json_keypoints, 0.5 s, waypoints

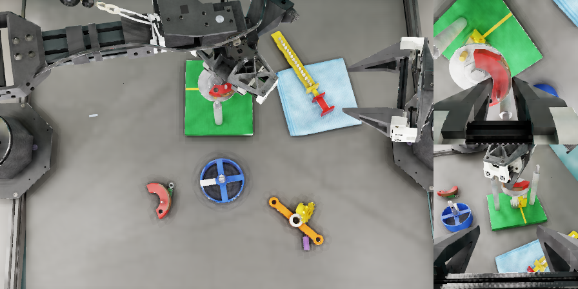R 48 -220 227, 17 92 -36, 98 -19 -1, 62. L 99 -30 136, 0 -1 -100, -63 -78 1, 20. Camera -152 -14 805, 20 2 -98, -1 -100 -3
{"right": {"points": [27.9, -329.9, 270.1, 8.1, -212.1, 227.3, 88.9, -227.4, 226.9]}, "left": {"points": [99.2, -28.8, 256.0, 86.0, -45.7, 136.3, 111.3, -14.6, 135.8]}}

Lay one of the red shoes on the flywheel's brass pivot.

{"right": {"points": [27.8, -330.0, 269.8, 8.0, -212.2, 227.0, 88.8, -227.5, 226.6]}, "left": {"points": [94.4, -28.4, 252.2, 87.4, -36.0, 132.2, 100.2, -20.6, 132.2]}}
